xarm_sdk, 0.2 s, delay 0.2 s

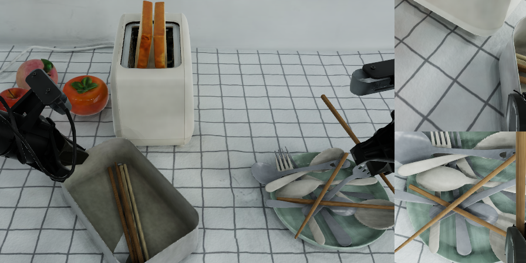R 376 -218 126, 35 12 -93, 31 -95 0, 4. L 452 199 56, 41 -53 -74, -79 -61 1, 2. Camera 12 30 520, 73 -2 -68, -1 -100 2
right.set_servo_cartesian([375.8, -217.6, 125.8, -179.7, -21.5, 17.7])
right.set_gripper_position(35)
left.set_servo_cartesian([452.4, 199.4, 56.2, 179.5, -42.2, -51.8])
left.set_gripper_position(18)

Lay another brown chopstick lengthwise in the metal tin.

right.set_servo_cartesian([371.1, -171.9, 124.7, -177.8, -20.6, 17.0])
right.set_gripper_position(0)
left.set_servo_cartesian([452.4, 199.5, 56.2, 179.5, -42.2, -51.8])
left.set_gripper_position(0)
